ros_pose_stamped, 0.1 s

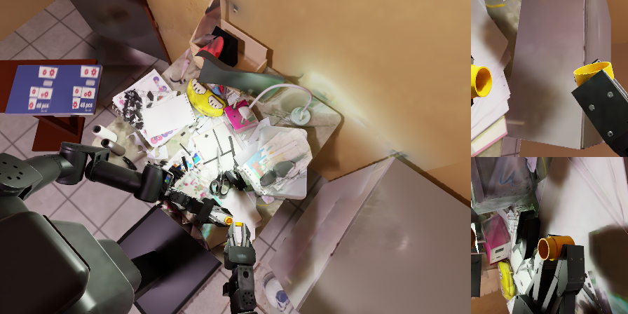R 313 -183 142, 58 62 -53, -60 77 24, 27. L 304 -136 34, 33 -88 -35, -94 -34 -2, 27. Camera 323 -159 892, 19 19 -96, 70 -71 0
right_pose: {position: {x: 0.3133, y: -0.1827, z: 0.1418}, orientation: {x: -0.230, y: 0.845, z: 0.253, w: 0.411}}
right_gripper: {position: 0.0271}
left_pose: {position: {x: 0.3039, y: -0.1356, z: 0.0342}, orientation: {x: 0.669, y: -0.476, z: 0.474, w: 0.320}}
left_gripper: {position: 0.0269}

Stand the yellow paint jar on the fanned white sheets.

right_pose: {position: {x: 0.3100, y: -0.1859, z: 0.1368}, orientation: {x: -0.240, y: 0.829, z: 0.258, w: 0.435}}
right_gripper: {position: 0.0000}
left_pose: {position: {x: 0.3021, y: -0.1376, z: 0.0300}, orientation: {x: 0.670, y: -0.474, z: 0.472, w: 0.323}}
left_gripper: {position: 0.0000}
